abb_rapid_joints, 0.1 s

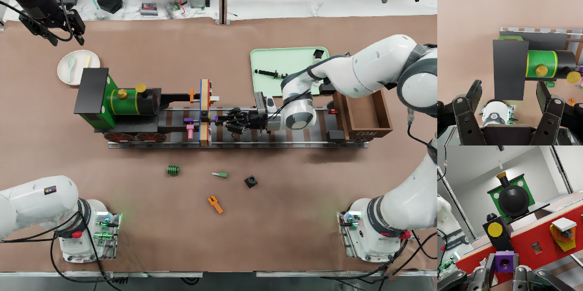R joints 8 36 32 -129 120 116 -150, 341 27 154, -2 100 -2, 91 1 -41, 24. L joints 18 -22 -24 -114 -8 95 -4, 444 451 457, 0 0 -100, 3 -100 0, 70. Camera -92 21 1039, 35 1 -94, 0 -100 -1
T_ROB_R: MoveAbsJ [7.6,35.8,32.2,-129.5,119.8,115.6,-150.0], vmax, fine, tool0;
T_ROB_R: g_MoveTo 23.5;
T_ROB_L: MoveAbsJ [17.8,-22.1,-23.8,-114.3,-8.2,95.1,-4.5], vmax, fine, tool0;
T_ROB_L: g_MoveTo 70.1;

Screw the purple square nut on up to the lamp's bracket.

T_ROB_R: MoveAbsJ [8.4,36.4,32.3,-128.6,121.3,116.6,-150.4], vmax, fine, tool0;
T_ROB_R: g_MoveTo 0.2;
T_ROB_L: g_MoveTo 70.3;
